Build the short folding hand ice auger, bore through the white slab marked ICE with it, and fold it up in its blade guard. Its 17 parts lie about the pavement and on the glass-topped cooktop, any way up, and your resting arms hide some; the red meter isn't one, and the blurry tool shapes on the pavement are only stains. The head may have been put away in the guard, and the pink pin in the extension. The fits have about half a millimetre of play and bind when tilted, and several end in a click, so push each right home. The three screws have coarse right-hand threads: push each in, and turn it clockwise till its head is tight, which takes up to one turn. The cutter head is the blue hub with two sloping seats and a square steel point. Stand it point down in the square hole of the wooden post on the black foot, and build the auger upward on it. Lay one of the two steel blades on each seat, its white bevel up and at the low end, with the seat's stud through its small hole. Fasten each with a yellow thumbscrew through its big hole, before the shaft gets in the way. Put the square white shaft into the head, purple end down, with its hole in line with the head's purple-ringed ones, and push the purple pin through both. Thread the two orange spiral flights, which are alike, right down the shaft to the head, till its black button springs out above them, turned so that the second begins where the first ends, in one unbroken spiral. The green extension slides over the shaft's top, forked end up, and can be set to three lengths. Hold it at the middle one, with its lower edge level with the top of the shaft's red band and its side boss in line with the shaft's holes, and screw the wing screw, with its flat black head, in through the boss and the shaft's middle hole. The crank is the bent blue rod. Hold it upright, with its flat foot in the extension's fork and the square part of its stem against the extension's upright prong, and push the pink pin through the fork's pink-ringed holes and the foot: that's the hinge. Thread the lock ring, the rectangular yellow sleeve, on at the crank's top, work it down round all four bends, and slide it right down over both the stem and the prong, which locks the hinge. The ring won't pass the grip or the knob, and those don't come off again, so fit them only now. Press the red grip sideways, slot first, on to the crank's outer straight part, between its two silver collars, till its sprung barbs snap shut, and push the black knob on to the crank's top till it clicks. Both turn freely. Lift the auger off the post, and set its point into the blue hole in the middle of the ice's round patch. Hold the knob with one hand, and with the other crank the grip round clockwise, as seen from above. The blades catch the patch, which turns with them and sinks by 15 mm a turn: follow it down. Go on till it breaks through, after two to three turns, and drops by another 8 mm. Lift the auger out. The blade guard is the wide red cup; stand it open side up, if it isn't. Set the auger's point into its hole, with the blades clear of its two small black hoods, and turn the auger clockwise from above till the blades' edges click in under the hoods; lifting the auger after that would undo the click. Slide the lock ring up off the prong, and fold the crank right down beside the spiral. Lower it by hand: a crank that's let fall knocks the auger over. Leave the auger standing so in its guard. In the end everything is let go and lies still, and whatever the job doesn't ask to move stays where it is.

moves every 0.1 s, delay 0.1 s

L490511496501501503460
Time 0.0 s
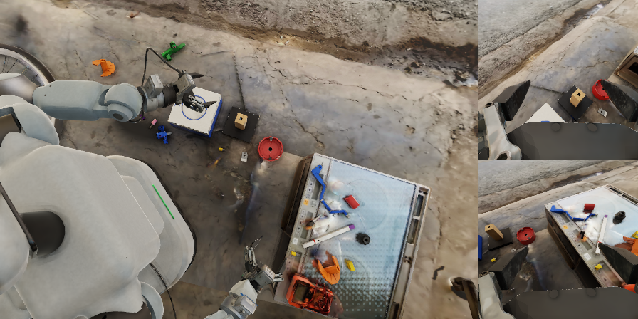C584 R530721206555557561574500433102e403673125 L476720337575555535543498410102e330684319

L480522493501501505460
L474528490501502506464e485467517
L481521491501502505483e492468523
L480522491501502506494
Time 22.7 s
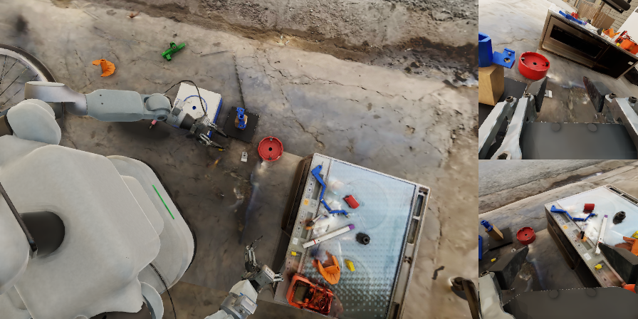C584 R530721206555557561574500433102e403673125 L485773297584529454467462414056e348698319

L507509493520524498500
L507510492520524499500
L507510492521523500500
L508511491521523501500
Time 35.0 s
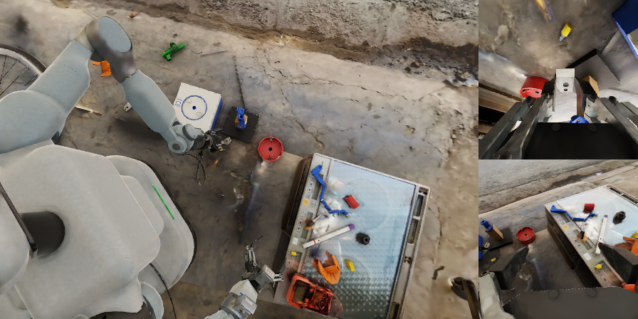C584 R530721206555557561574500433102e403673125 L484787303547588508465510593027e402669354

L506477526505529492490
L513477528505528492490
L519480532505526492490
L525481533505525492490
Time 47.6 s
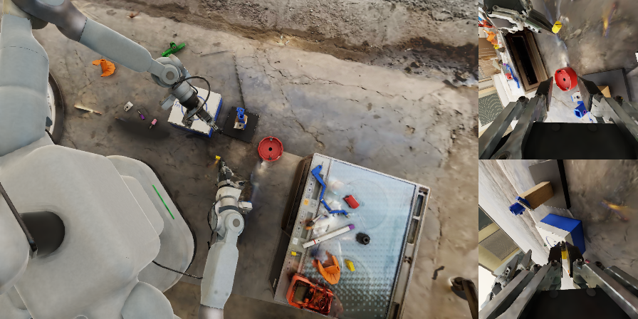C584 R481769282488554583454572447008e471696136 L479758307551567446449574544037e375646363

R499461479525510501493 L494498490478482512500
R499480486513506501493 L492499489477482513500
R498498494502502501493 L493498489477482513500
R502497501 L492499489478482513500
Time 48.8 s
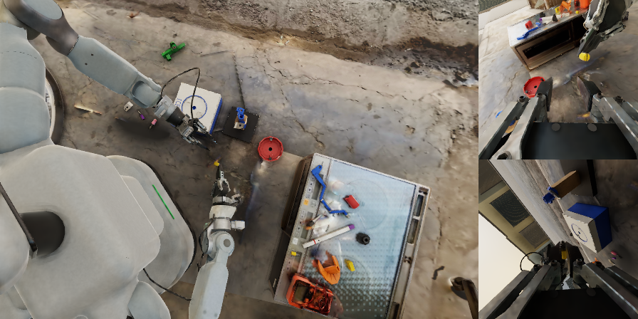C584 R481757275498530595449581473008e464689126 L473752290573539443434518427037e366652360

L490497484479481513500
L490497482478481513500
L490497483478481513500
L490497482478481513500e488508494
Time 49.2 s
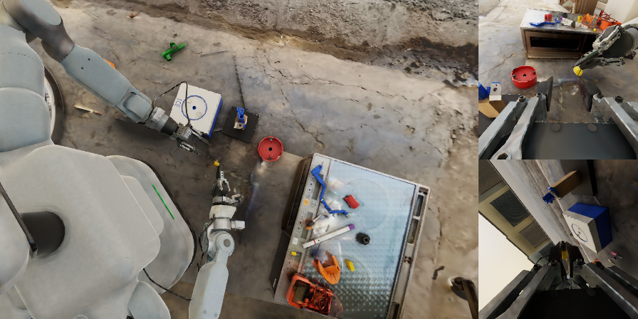C584 R481757275498530595449581473008e464689126 L471751285581537454458481411037e363654359

L491496483479480513500e488509493
L494497489488488508500
L497497494496498502500
hold
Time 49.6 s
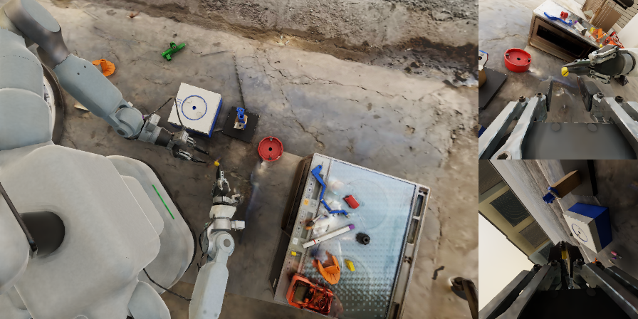C584 R481757275498530595449581473008e464689126 L468749279584539463481457412037e360657357

L500501503
L500501503
L500501502
hold
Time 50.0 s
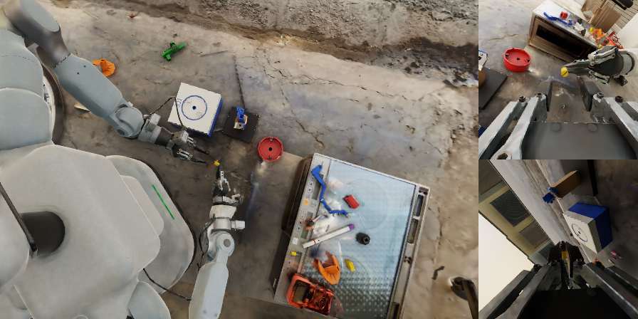C584 R481757275498530595449581473008e464689126 L468749279584539462481456412037e360657357

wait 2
L506504497500499499495
L511507493499499498495
L510506491
L508506495
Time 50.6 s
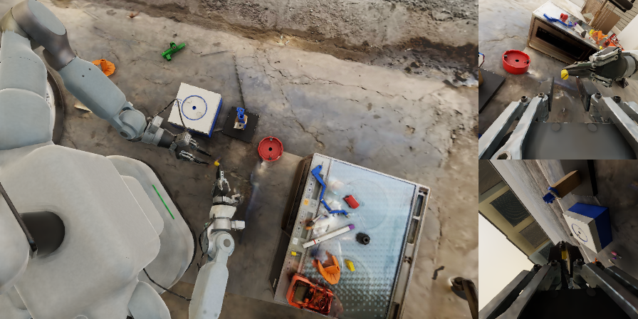C584 R481757275498530595449581473008e464689126 L471751277585537463481456412034e363660357

L508505496
L507504496
L504503498499499500500e498507497
L504503498e497508496
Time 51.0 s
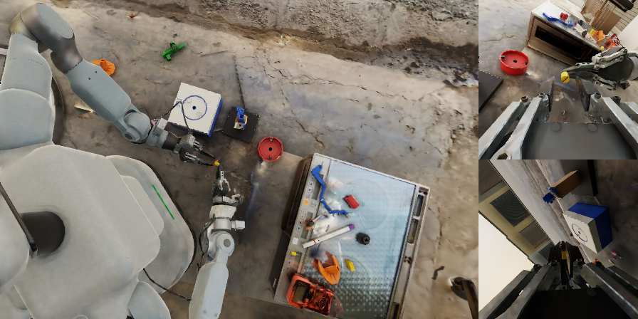C584 R481757275498530595449581473008e464689126 L474752276586537463481456412033e366663356

L504504496
L506503496
L505503497
L503502498
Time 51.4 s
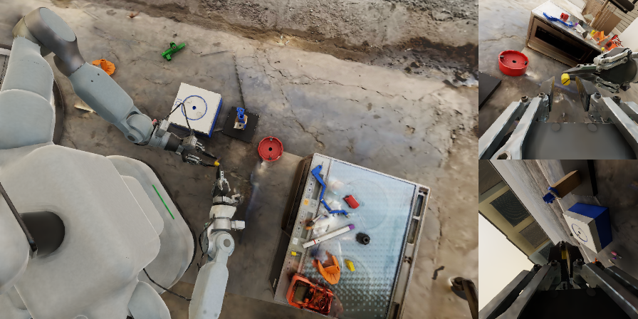C584 R481757275498530595449581473008e464689126 L476753275586536463482455412033e366666355

hold
hold
hold
L500500500500500500467
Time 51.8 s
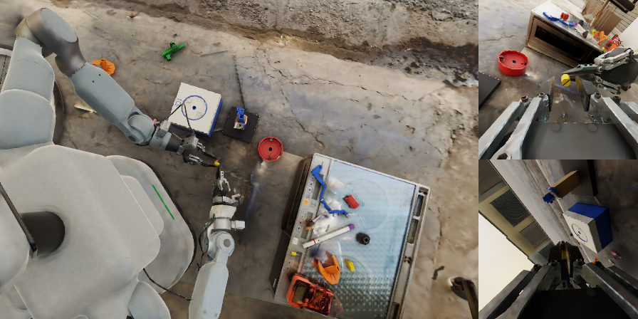C584 R481757275498530595449581473008e464689126 L476754275586536464482455412033e366666355

L500500500500500500467
L500500500500500500479
L499501501500500500489
L499501501500500500489
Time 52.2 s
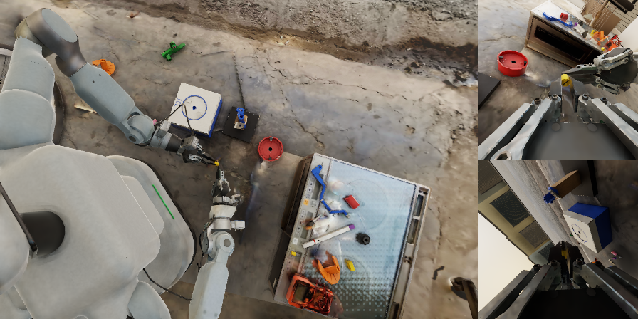C584 R481757275498530595449581473008e464689126 L476753275586536463481455413012e366666355

L500501501500500500489
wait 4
R500499500500500500514
R500498499
hold
R500501499500500500493 L499499498
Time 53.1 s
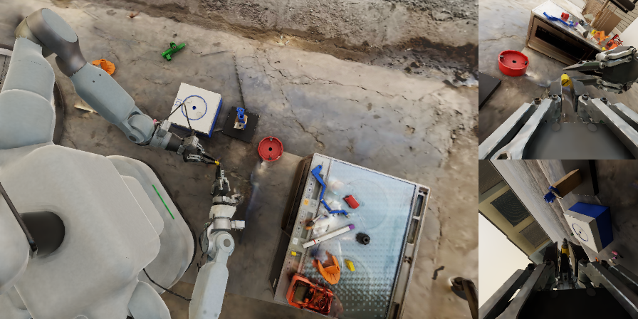C584 R481756276498530595449582473019e464689126 L477754275586536463482456412012e366666355

R500501499500500500490 L499499498
R500501499500500500493 L500499498
L499500498
L499500498
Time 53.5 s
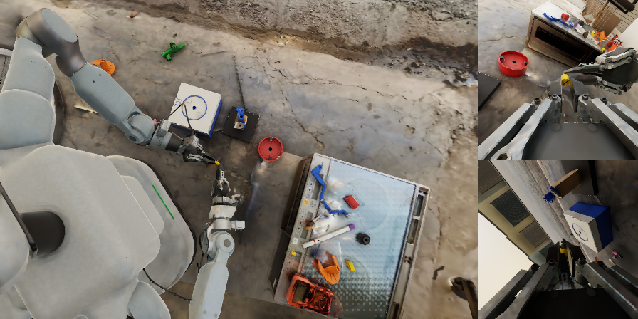C584 R481756275498530595449581473012e464688125 L477754275586536464482455412012e366666355

L499500498
L499500498
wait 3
R501495483
R501489467
R505506491502499491500 L506505516496492509490
R507524524505497483500 L513509531491485517490
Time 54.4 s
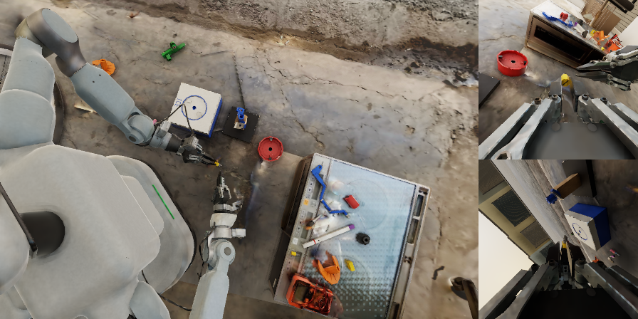C584 R482754269499529596452584474011e465684123 L476755275585539465485453413012e367666355

R510532539507498481500 L520503537491483517490
R514534538506499480500 L521503537491483517490
R513535538506499481500 L521503536490483517490
R513535538506498481500 L522502537491483517490e504500501
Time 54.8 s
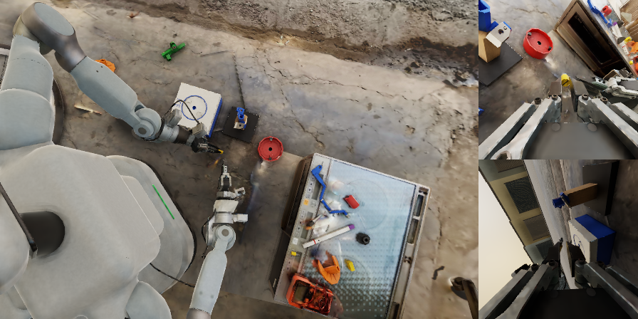C584 R486764283502518598479596483011e461699137 L481760289578559478522441422012e367664356

R513536538505498480500e500533555 L522502537491483517490e507503500
R514536538505498480500e502529559 L523503538491482517490
R510524522503500490500 L523504540492482518490
R506513505 L524503540492482517490
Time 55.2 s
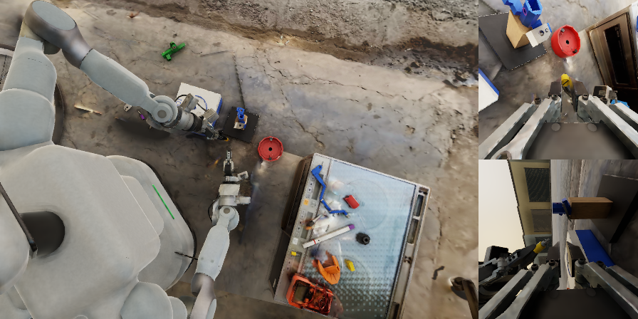C584 R490775299503507600506600492011e461711157 L486765302562577485557443441012e371665357

R501505498 L524504539492483516490
L522508538492484515490
L523512530495488511490
L521517522497491507490
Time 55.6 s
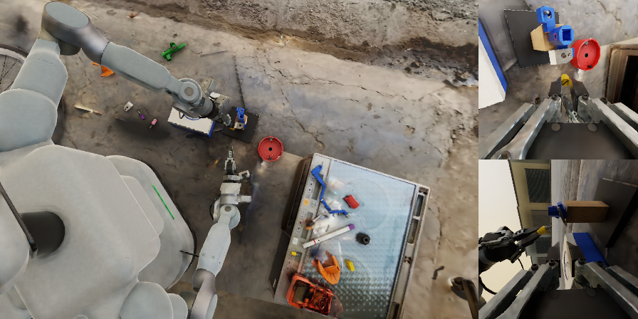C584 R491777299503508600507599492011e462712159 L493769315544589486581454464012e381667357

L512510511499496503490e511513494
L505502508e500508496
L502499503
L502499501
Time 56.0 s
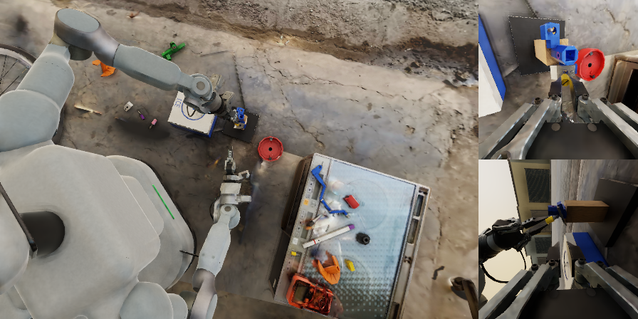C584 R491778299503508600507599492011e462712159 L497772318541590487585457468012e386671356

L502499502
L502499502
L501499502
hold
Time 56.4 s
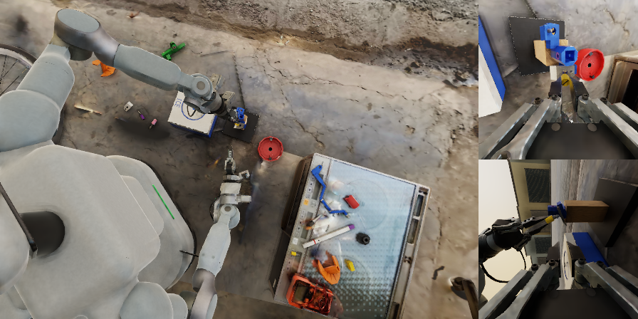C584 R491778299503508600507599492011e462712159 L497772319541590487585457468012e386671355

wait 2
L501500500498500501490
L502502500497501502490
L504503501
L505502501
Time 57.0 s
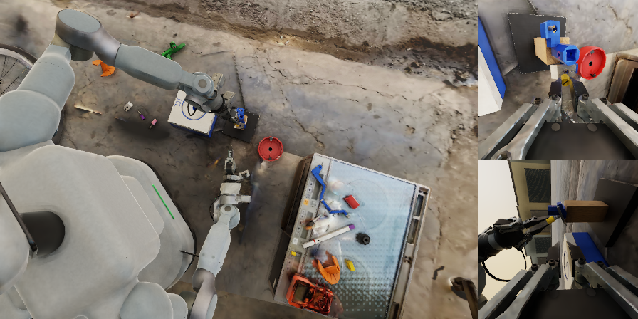C584 R491778299503508600507599492011e462712159 L497773318539591484585458469012e387671355

L503503501
L504505501e500508496
L504506500e501510495
L501507498
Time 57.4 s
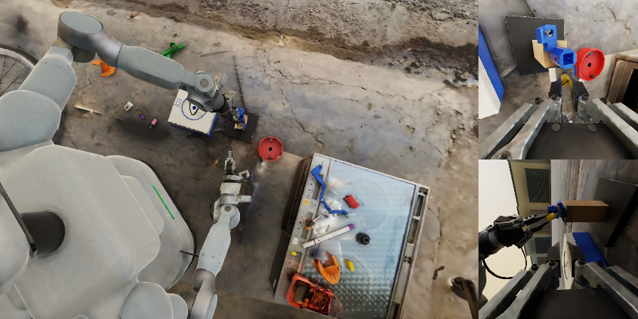C584 R491778299503508600507599492011e462712159 L498774319540591485585457469012e387673355

L501505499
L501505498
L500504498
L500502499
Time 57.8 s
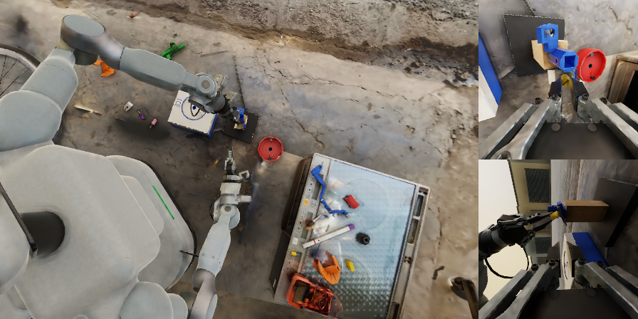C584 R491778299503508600507599492011e462712159 L499775319540591485585457469012e388674354

L499502499
L499502499
L499502499
L499502499
L499502499
L499502499
L499502499
L499502499
L499502499
L499502499
L499502499
L499502499504510499490
L499502499508520497490
L499502499510523497490
L499502499510523497490
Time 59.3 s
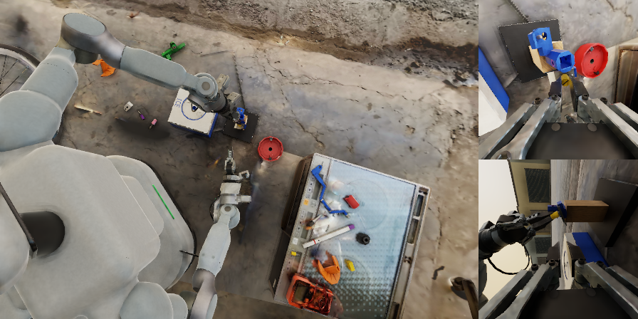C584 R491778299503508600507599492011e462712159 L499775318540590484576458450012e389673354

L499502499510523497490
L499502499510523497490
L498502499510523497490
L498501499510523496490
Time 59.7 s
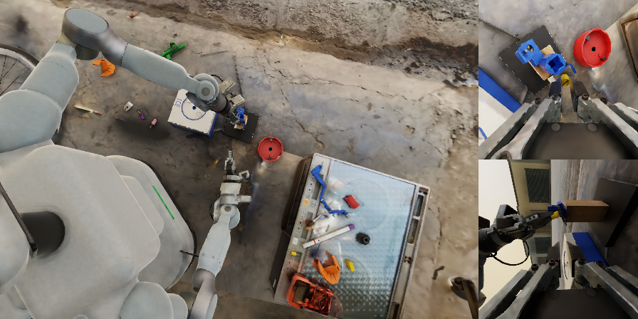C584 R491778299503508600507599492011e462712159 L499775318539591484551464422012e392670356

L498501500510523496490
L498501500510523497490
L498501500510523497490
L498501500510523497490e515480507
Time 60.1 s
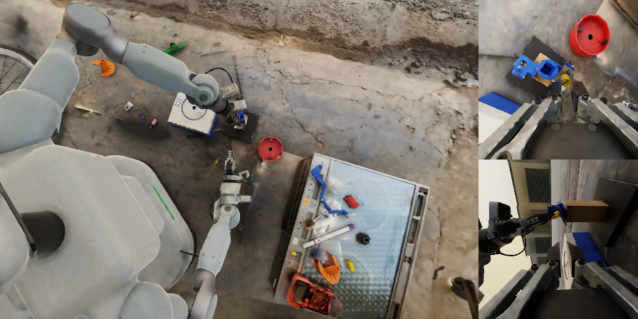C584 R491778299503508600507599492011e462712159 L499776318539591484519475405012e394666357

L498501500510523497490e518476507
L498501501511524497490
L498501501511523497490
L498501501510523497490
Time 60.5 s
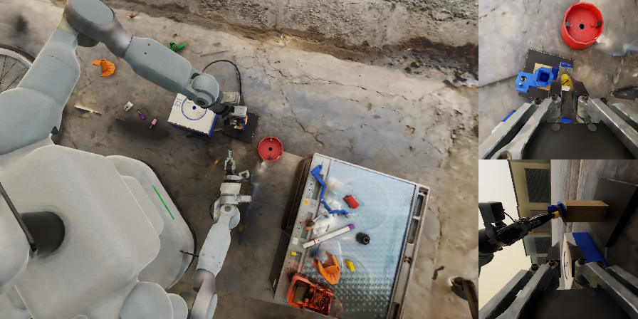C584 R491778299503508600507599492011e462712159 L499776318539591484484490402012e400659359

L498501501510523497490e518477503
L498501501510523497490e519475503
L498500502511524497490
L498500502511523496490
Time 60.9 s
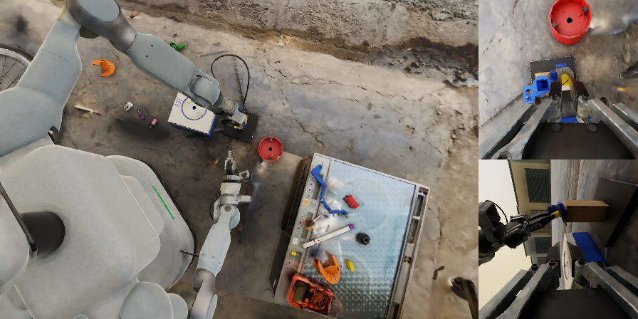C584 R491778299503508600507599492011e462712159 L499776318538591484451506413012e406652360

L498500502511523496490
L498500501510523497490
L498500502510523497490
L499500502510523496490
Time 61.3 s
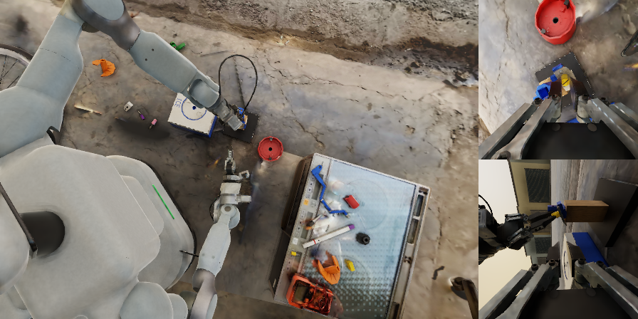C584 R491778299503508600507599492011e462712159 L499776319539591485425521437012e411646360

L499500502510523496490
L498500502511522497490
L499500502511522497490
L499500502510523496490
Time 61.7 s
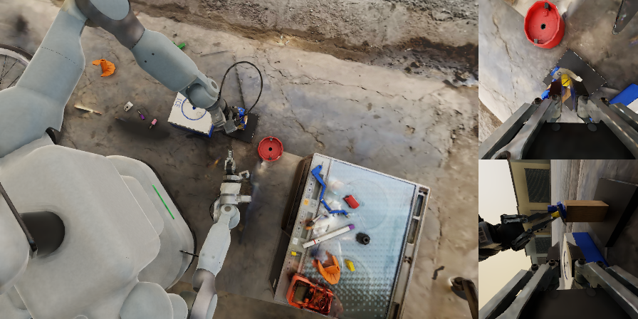C584 R491778299503508600507599492011e462712159 L499776319538591485411533469012e416641359

L500500502510524496490
L500500502511523496490
L500500502511523496490
L501500502510523496490
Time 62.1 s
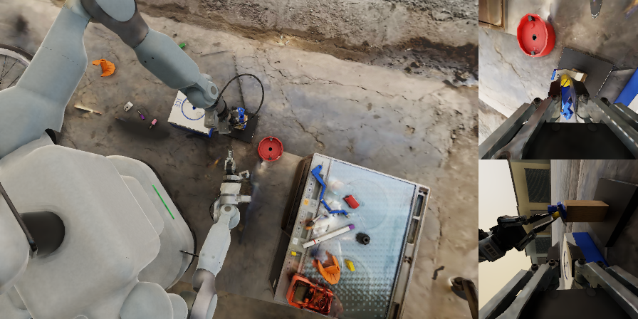C584 R491778299503508600507599492011e462712159 L498776319538591485408540507013e421636357

L501500502510523496490
L501500503511523496490
L501500503511523496490e509493495
L501500503510523496490e508493496
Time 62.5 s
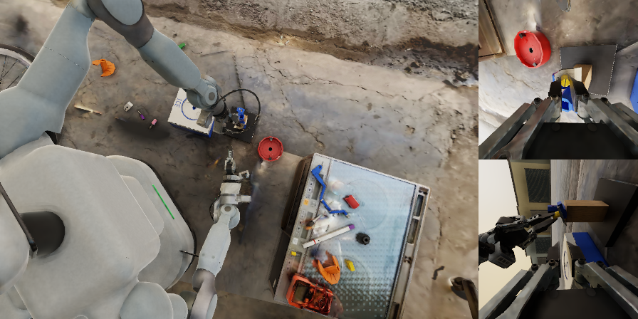C584 R491778299503508600507599492011e462712159 L499777319538591485420541544013e427632355

L501500503510522496490
L501499503511523496490
L501499503511523496490
L502499503510523496490
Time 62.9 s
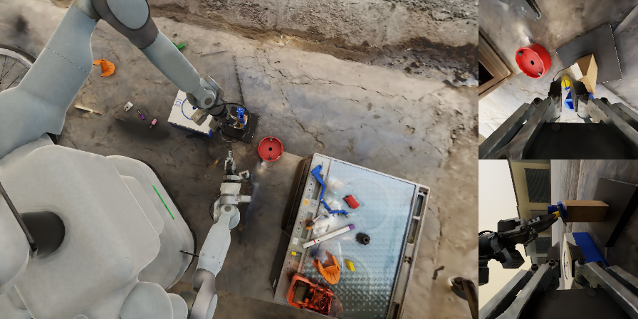C584 R491778299503508600507599492011e462712159 L499777319539591486443536574013e432629352

L502499503510523495490
L503499503510523495490
L503498503511522495490
L504498504511523495490
